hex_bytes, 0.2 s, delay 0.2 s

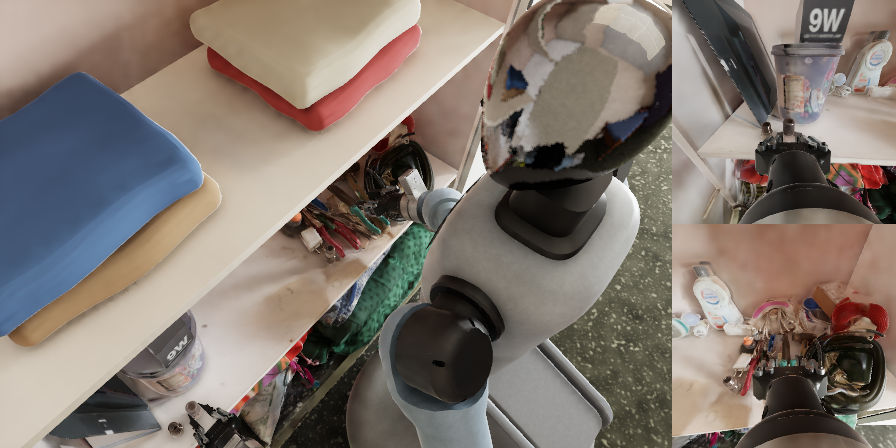R 70 1019 768, -55 62 57, 72 0 70, 43. L -304 1109 258, -69 46 56, 63 0 78, 27. Camera 1124, 0 83 56, 100 0 0

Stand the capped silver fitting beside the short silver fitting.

7FE7FE7FC80080080097E800800800800800800FF1
